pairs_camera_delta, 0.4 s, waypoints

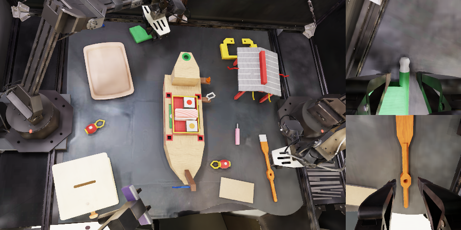R 353 163 867, -18 31 93, 98 -3 20, 32. L -82 -314 994, -12 28 95, 47 86 -19, 35. Camera 861, 18 -31 -93

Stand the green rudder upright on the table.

R: position x=+0 y=+0 z=+0 grip=+1 | L: position x=+1 y=+2 z=+0 grip=-4
